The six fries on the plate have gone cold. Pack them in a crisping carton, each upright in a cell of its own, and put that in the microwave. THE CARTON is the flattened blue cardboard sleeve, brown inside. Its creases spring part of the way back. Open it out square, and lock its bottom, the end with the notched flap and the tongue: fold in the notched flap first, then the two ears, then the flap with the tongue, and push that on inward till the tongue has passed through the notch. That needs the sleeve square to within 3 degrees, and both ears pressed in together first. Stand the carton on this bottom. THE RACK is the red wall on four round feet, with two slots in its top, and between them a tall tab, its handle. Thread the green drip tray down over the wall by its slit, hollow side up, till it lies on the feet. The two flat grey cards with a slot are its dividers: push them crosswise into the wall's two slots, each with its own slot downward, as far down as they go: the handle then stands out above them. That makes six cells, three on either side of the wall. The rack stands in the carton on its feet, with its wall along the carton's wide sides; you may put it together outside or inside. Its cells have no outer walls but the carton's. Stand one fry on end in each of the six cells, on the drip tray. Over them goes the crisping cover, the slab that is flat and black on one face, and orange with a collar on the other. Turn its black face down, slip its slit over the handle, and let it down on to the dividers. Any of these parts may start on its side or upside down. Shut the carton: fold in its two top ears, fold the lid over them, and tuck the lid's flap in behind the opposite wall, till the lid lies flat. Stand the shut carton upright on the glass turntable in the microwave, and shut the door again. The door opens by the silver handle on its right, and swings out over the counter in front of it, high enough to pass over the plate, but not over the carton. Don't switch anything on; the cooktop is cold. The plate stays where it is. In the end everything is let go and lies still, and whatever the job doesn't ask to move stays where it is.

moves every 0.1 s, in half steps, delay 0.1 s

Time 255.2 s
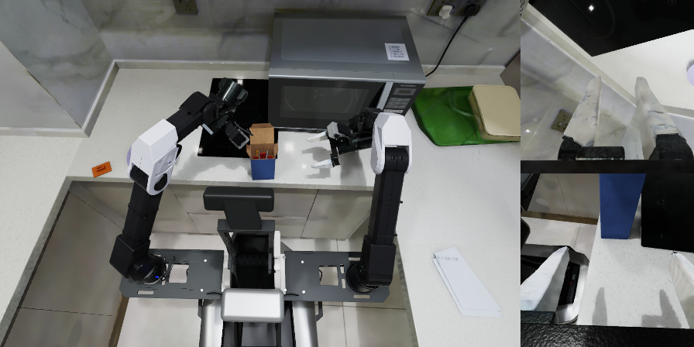C560 R537693379406534498497500600097 L464673400492578563430540441033

L434504530501466478505
L434502530503466477500
L432504527503466477506
L431504525504466479500
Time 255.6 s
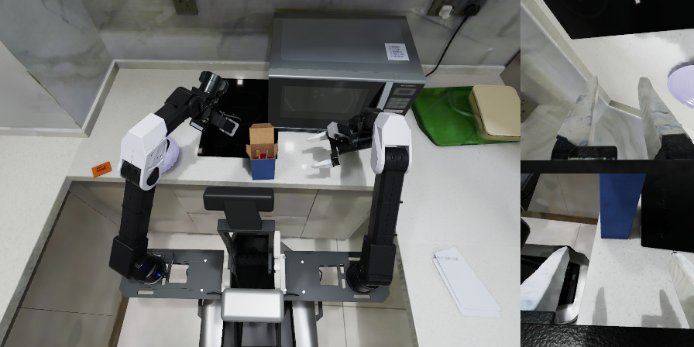C560 R537693379406534498497500600097 L452675406490579561453550427039

L432502522506466478505
L431504520506468478500
L429506517506468478505
L427506514506466478500
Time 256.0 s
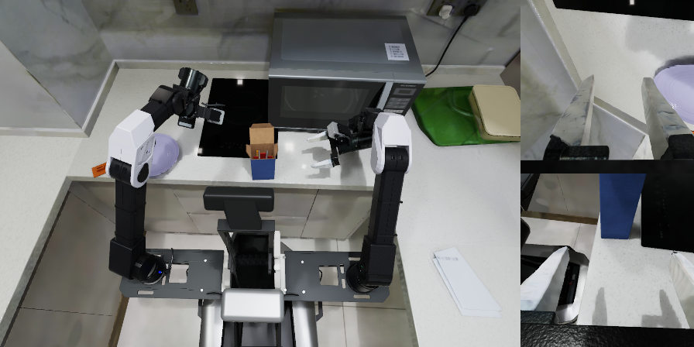C560 R537693379406534498497500600097 L439676410488579560479557421046

L427508511506466478506
L429508510506466478500
L427510506506466478500
L429510505506466478500
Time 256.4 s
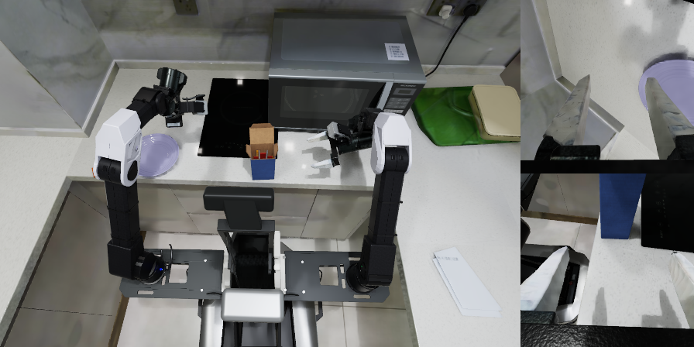C560 R537693379406534498497500600097 L425679412486579560508561421052

L427510502507466480500
L427512499507468480500
L428514496508468479500
L427514495508466479500
